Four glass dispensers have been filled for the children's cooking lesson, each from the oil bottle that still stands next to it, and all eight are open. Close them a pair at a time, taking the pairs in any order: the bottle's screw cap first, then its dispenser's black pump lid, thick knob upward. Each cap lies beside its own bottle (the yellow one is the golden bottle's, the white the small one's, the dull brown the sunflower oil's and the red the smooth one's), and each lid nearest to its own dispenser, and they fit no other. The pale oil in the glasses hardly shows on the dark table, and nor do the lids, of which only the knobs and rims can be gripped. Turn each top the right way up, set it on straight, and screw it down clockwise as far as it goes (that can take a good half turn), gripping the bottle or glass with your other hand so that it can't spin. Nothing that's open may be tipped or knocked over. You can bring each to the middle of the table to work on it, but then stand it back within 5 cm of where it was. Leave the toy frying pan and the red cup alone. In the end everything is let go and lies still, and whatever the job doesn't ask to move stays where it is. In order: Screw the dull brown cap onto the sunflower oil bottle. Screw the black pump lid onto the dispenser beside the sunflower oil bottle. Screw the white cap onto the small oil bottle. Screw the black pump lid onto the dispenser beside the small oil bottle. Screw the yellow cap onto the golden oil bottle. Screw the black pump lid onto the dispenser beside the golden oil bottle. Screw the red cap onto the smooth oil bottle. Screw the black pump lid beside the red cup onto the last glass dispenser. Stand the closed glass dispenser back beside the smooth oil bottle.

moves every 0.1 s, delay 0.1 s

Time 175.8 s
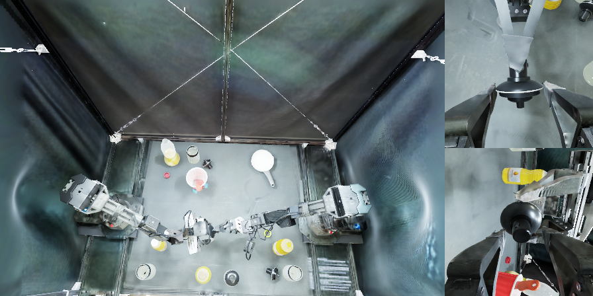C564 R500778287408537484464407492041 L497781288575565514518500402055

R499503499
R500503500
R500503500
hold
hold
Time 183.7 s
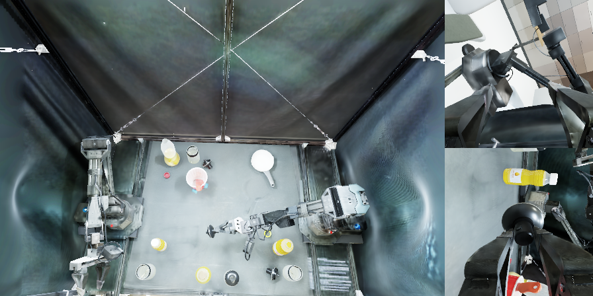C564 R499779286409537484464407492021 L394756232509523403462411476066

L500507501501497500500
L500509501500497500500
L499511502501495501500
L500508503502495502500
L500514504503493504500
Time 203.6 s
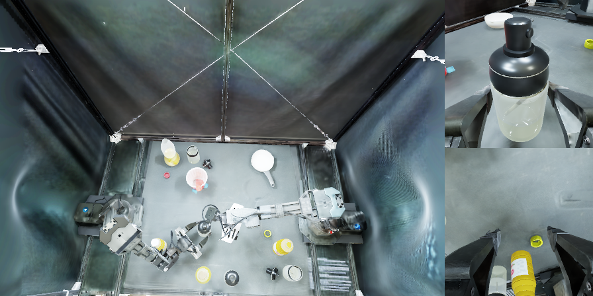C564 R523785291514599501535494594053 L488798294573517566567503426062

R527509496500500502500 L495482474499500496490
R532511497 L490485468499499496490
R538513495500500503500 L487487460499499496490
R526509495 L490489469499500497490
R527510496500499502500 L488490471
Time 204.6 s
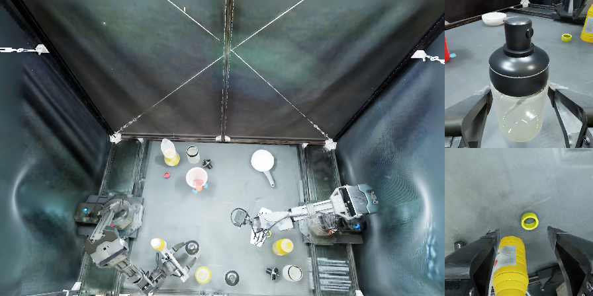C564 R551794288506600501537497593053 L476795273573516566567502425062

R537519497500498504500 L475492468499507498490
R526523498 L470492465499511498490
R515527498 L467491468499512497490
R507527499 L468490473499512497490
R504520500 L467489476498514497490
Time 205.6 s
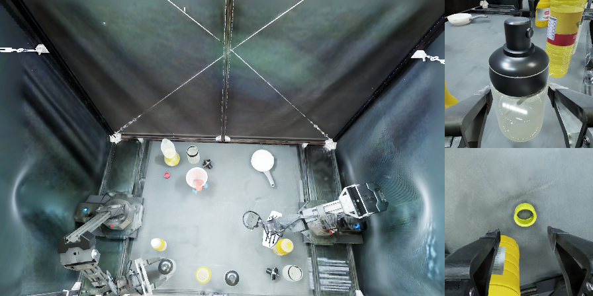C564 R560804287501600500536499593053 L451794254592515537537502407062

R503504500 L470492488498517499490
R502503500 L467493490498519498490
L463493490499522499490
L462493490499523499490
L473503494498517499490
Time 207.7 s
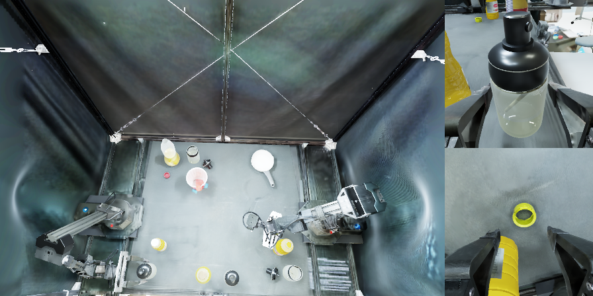C564 R561805287503600501535498594053 L429800250599514498497501400066

L475496499
L475495498
L480496499
L484497500
L488497500
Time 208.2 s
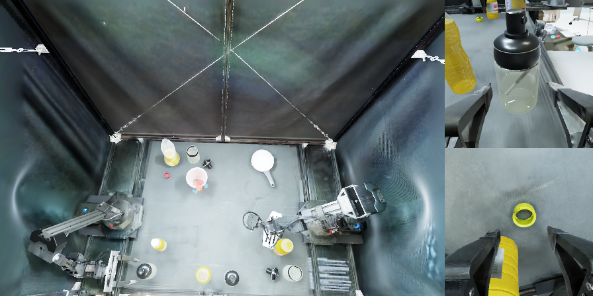C564 R561805287503600501535498594053 L420799250599514497497500400066

L489497499
L491498499
L491498499
L491498498
L491498498
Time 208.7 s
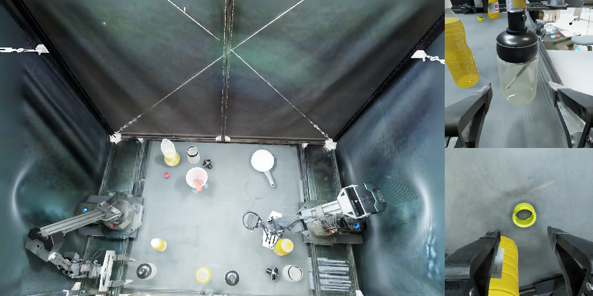C564 R561805287503600501535498594053 L415798250599514497497500400066

L494498498
L497498499
L499499499
hold
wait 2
L499499498
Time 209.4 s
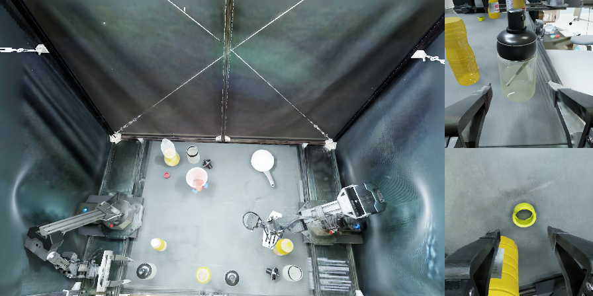C564 R561805287503600501535498594053 L414798250599514497497500400066

hold
hold
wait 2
R499506501
R497510503
R497512503
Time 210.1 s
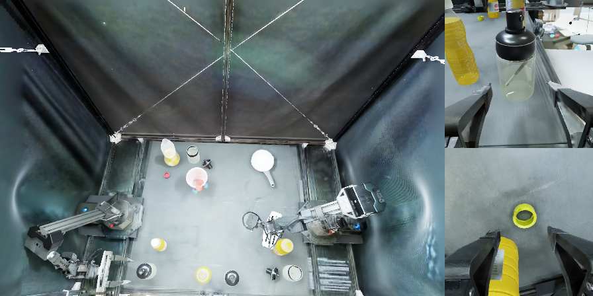C564 R561806287503600501535498594053 L414798250599514497497500400066

R498512503
R499510502
R500510502
R500510502
R500507502
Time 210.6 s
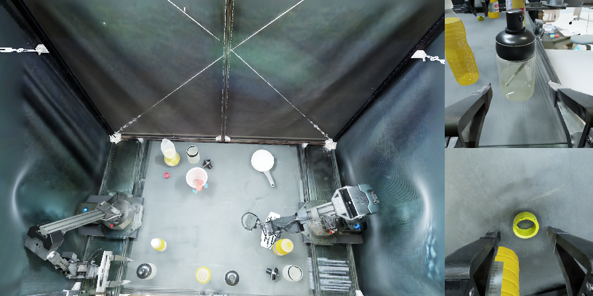C564 R560811288503600501535498593053 L414797250599514497497500400066

R500506502
R500506502
R500505502
R500502502
hold
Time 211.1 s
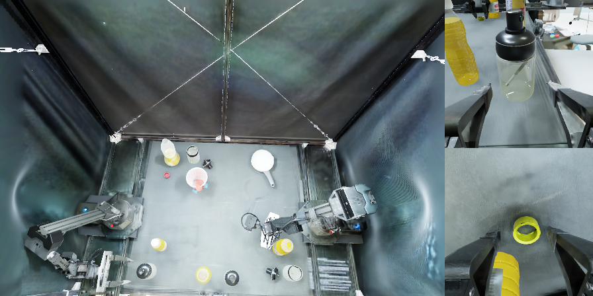C564 R560813288502600501535498593053 L414797250599514497497500400066

R500501502
R500501502
R500501502
hold
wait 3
R500500500500500500460
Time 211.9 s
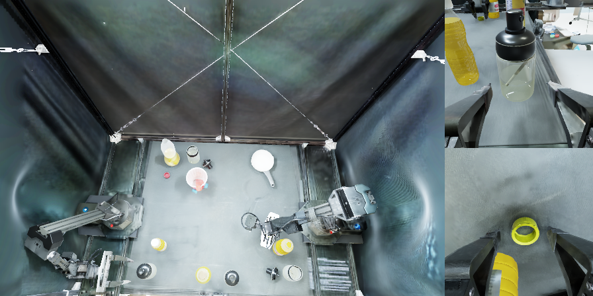C564 R560813288503600501535498594053 L414797250599514497497500400066

R500500500500500500460
R500500500500500500460
R500500500500500500470
R500500500500500500470
R500500500500500500470
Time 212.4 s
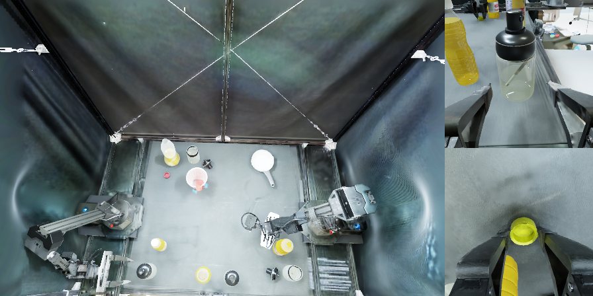C564 R560813288503600501535498594031 L414797250599514497497500400066

R498484500499500502490 L507484505496500500483
R497468500499499503490 L513469511491499500483
R491468501498499508490 L517461515489499499490
R484476501498499512490 L519460517489498498500
R481483502497500514490 L519462516490498498500
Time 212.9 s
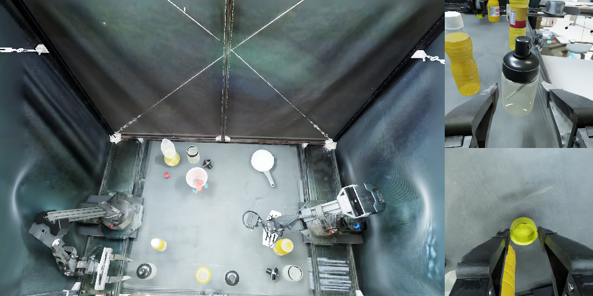C564 R559806289498600500534501594031 L417788252599515496497490401050

R488490501498500510490 L515474512493499498500
R488491501498500510490 L515475513493499498500
R486491501499499512490 L517471514492499498500
R484490502499499514490 L520466517490498498500
R488492502499499510490 L515476513493499498500
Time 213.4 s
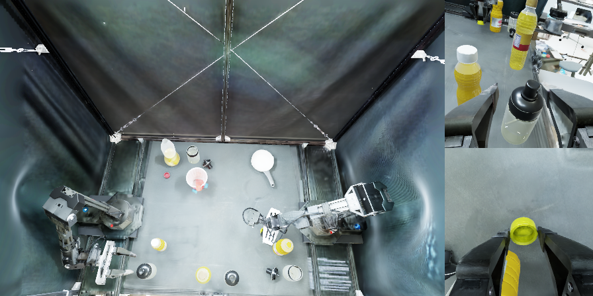C564 R553802290481598498533509594031 L423774257599514495499475403050

R488491502499499510490 L516477513492499498500
R486490503499499511490 L518473514491499498500
R483489502499499513490 L522468518489498498500
R487492502499499510490 L516478513492499498500
R486491502499499511490 L516479513492499498500
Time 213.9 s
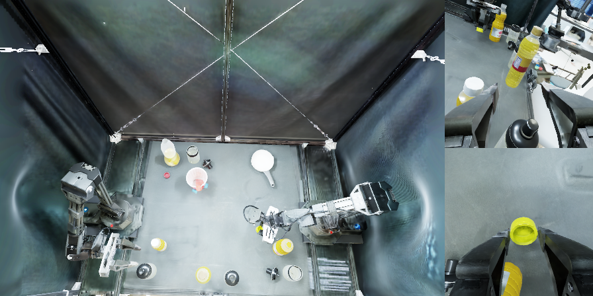C564 R548798291466594496529514595031 L430762263599513495500459409050

R483489503500499513490 L519476514490499497500
R481487503500499514490 L522474518488498497500
R478485503500498515490 L524475519486499497500
R476484504501498517490 L526476519485499498500
R479486504501499515490 L522481516488499498500
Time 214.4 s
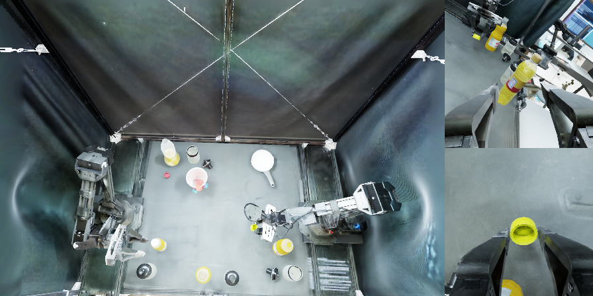C564 R541794292449586495523519596031 L439751270599510494501441420050

R477484504501498516490 L524484517487499497500
R475483505502498517490 L526485518485499497500
R480486504501499513490 L521489515489499498500
R477485504502499514490 L523493516488499498500
R473483505503498517490 L526495516485500497500
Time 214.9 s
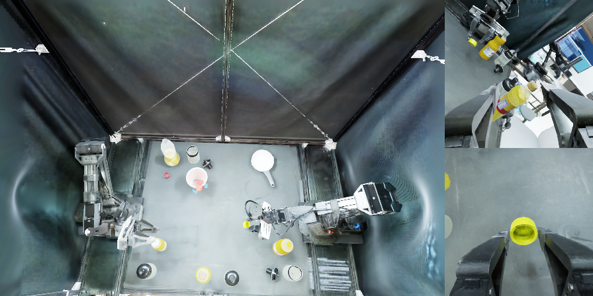C564 R531788294430572496515520597031 L450744279600507494502422438050

R479486504502499513490 L521498514490499498500
R477485505503499514490 L522502516490499498500
R473482506504499516490 L525505513486501498500
R467478507505499520490 L530512522484498499500
R464475508505499521490 L531517523485498500500
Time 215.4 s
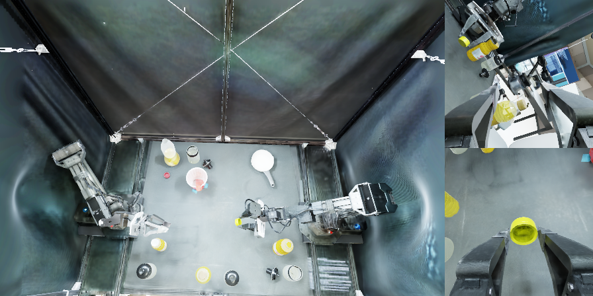C564 R522783297418557497508517598031 L460744287600502496500409459050

R463473508505499522490 L528523517489500501500
R461471508506499522490 L527527515491501501500
R462471507507500522490 L526531515491501501500
R463470507507500522490 L526534516491501502500
R474477505504500516490 L518526510497501502500
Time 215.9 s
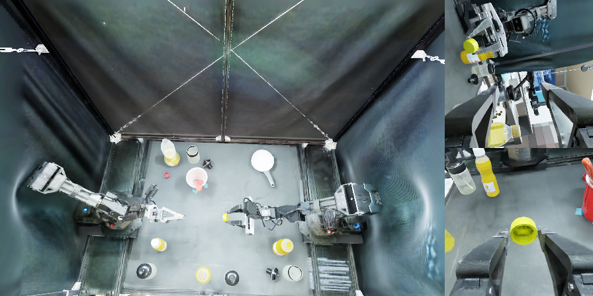C564 R508774300405531500502508600031 L471752297600500499499401486050

R479480505503500513490 L517525508497501502500
R480481504503500512490 L518525506494502501500
R480481503503500512490 L519526511493500501500
R483483503502501511490 L516522511494499501500
R488485503501501508490 L512514505497500500500
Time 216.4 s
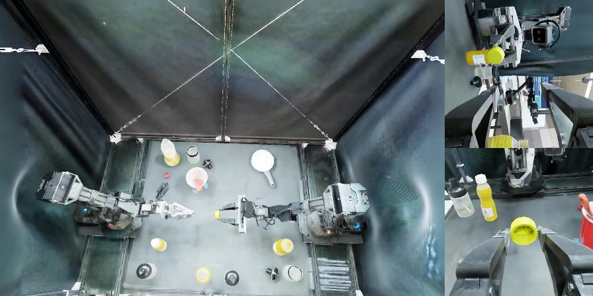C564 R500770302401515501501502600031 L478762302600501499501400497050

R490487502501501507490 L513506503
R490487502501500506490 L515502502
R490487502501500506490 L515502502499500500500
R491488502501501506490 L514501502
R492488502501501506490 L513501503
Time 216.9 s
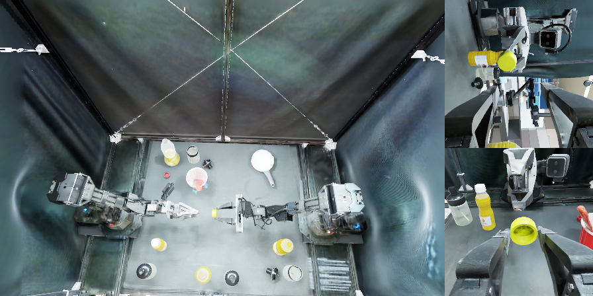C564 R497768302400509501501500600031 L483765302600501498501400499050

R492488502500500506490 L512501503
R493489501500500505490 L512501502
R493488501500500505490 L510500502
R494489501500500504490 L507500502
R495490501500500503490 L505501502
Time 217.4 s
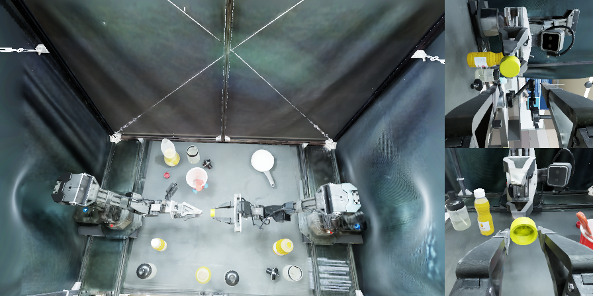C564 R496767303400505501501499600031 L486765302600501498501400499050

R496491501 L504501502
R497491501 L504500502
R497491500 L504500502
R497492500 L503500502
R499494500 L502500501
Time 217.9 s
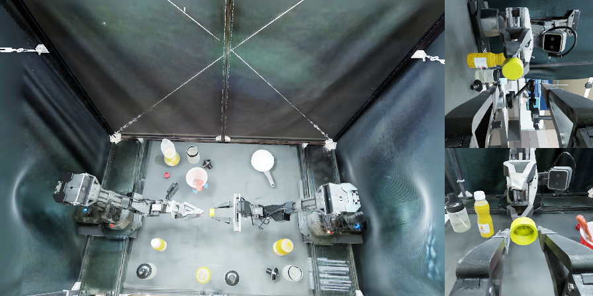C564 R495766303400504501501499600031 L487766303600501498501400500050

R499495500
R500496500
R500497500
hold
hold
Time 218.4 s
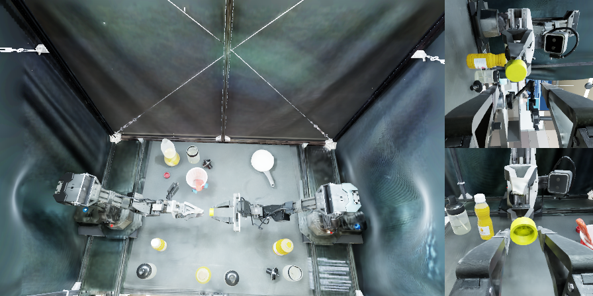C564 R495765303400503501501499600031 L488765303600501498501400500050

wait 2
L508502499
L515503499
L516502499
L515501499
L513500499
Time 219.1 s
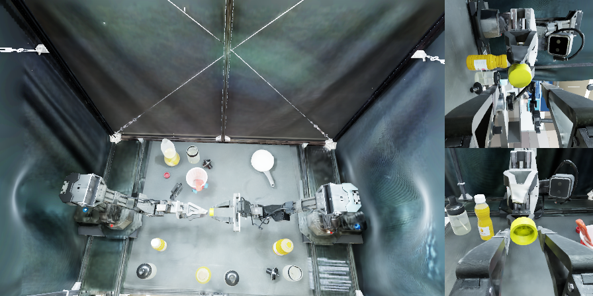C564 R495764303400503501501499600031 L492766303600501498501400499050

L511500499
L509500500
L508500499
L508501500
L508500500
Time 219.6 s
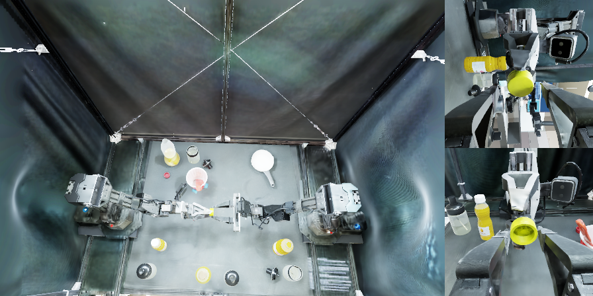C564 R495764303400503501501499600031 L497766302600500498500400499050

L506501500
L503500501
hold
hold
hold
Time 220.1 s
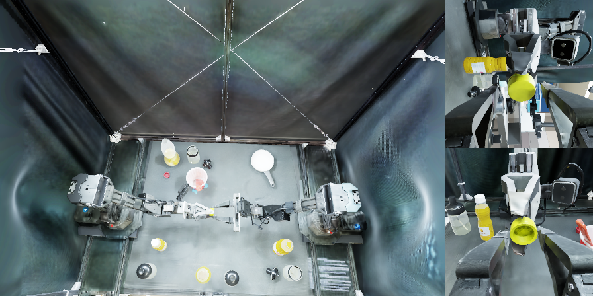C564 R495764303400503501501499600031 L498767302600501498501400500050

L500500500500499500460
L500499500500499500460
L500499500500500500463
L500501500500500501469
L500501500500500501469
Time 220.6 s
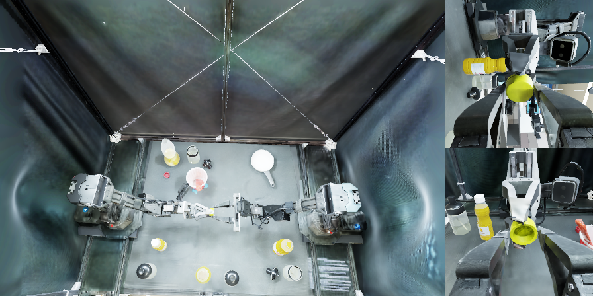C564 R495765303400503502502499600031 L499766303600500499500400500031

L500501499500500500469
R500501500500500500538
R500500500500500500538
R500500500500500501531
R500501500500500500511
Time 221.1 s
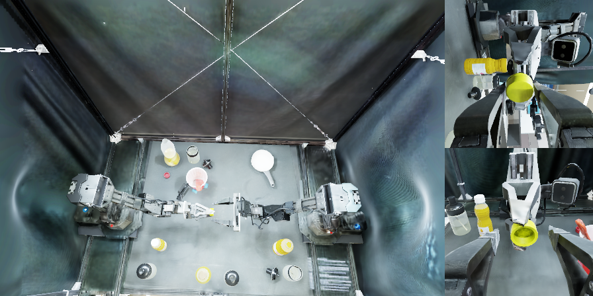C564 R495764303400502502502499600061 L499767303600501499501400500031

hold
R500503500
hold
L495498498497501505490
L491496496494502509490
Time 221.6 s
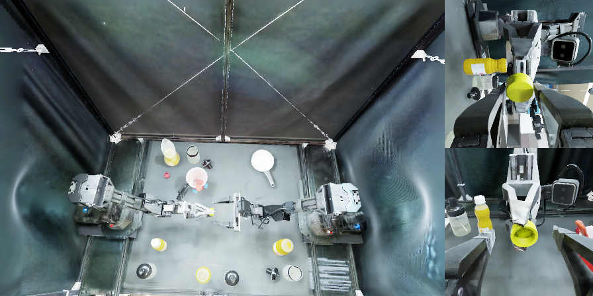C564 R495764303400502502502499600067 L499767303600501499501400500031

R515503499500498500500 L495495494490502513490
R530503497500496500500 L500496493489502515490
R532502499500496500500 L503495494492501512490
R533502497500489500500 L505493494492501514490
R536507493500483500500 L506492492490501517490
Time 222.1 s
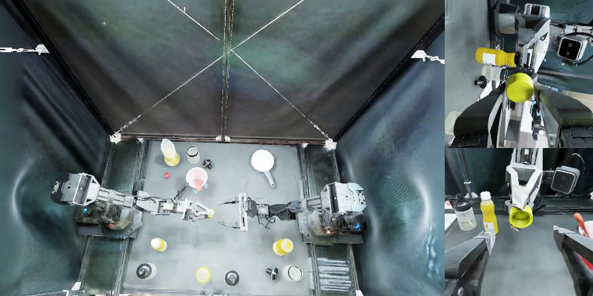C564 R503765301400502494494499600067 L497765301597522496523404514031

R540509493501479500500 L507490492490500519490
R541510490501477499500 L507491493491499520490
R542510488501477499500 L507491493492498521490
R542511487500477499500 L507490493493499521490
R542511487500477499500 L506489492492499521490
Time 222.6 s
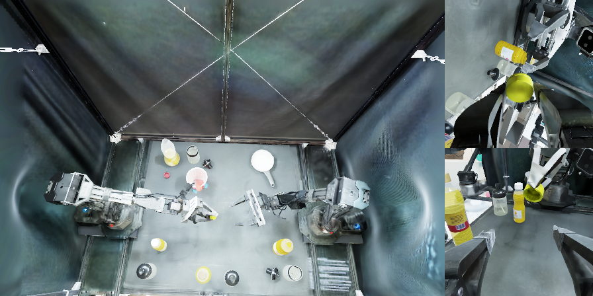C564 R518767299406501466466498594067 L500763298588548494548416525031

R543512487500476499500 L506490491490497522490
R543513487499476498500 L506491493492495523490
R543513487499477498500 L506492495494495523490
R543512487498477498500 L505492494496495522490
R541511489499477498500 L505492494496495522490
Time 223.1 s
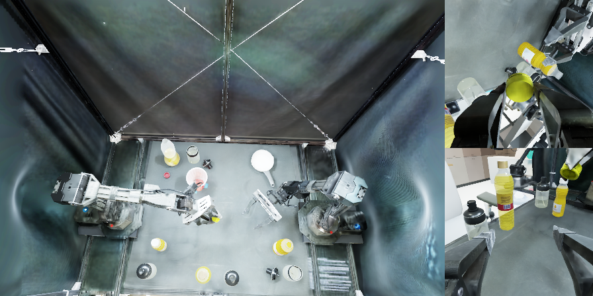C564 R535770294424501436436498576067 L502760295567574491571440537031

R540510490499477499500 L505491494497494522490
R540509490499477499500 L504491494498493522490
R541509489499477499500 L504491494499493522490
R541509489499477499500 L504490494499493522490
R541509490499477499500 L504489494500492522490
